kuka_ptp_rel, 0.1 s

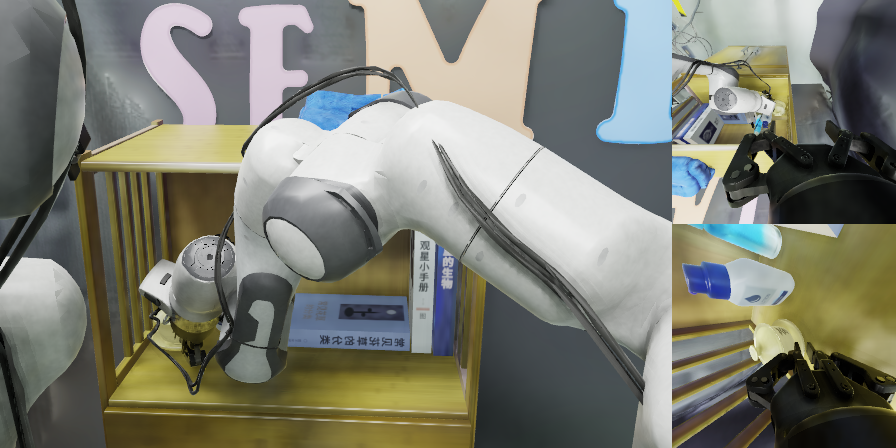R joints -115 -62 150 -86 -34 186 -24, 599 278 26, 63 31 -71, -63 -32 -70, 18. L joints 29 -63 -11 -159 -24 121 28, 346 369 388, 46 1 -89, 0 100 1, 88. Camera -426 -48 566, 96 6 -29, 6 -100 0

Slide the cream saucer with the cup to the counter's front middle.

R: PTP_REL {A1 0.04, A2 0.01, A3 -0.05, A4 -0.05, A5 -0.02, A6 0.04, A7 0.06}
R: GRIP(17.6)
L: GRIP(87.1)
